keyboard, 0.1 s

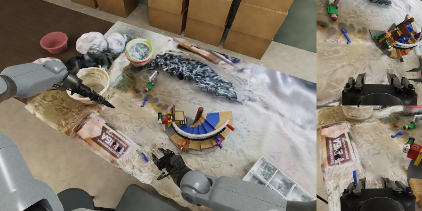R -11 862 280, -45 67 59, 79 0 61, 37. L -228 783 483, 75 64 -17, 43 -66 -61, 51. Camera 949, 0 85 53, 100 0 0

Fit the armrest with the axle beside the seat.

R> a6 f8 s10 i1 q2
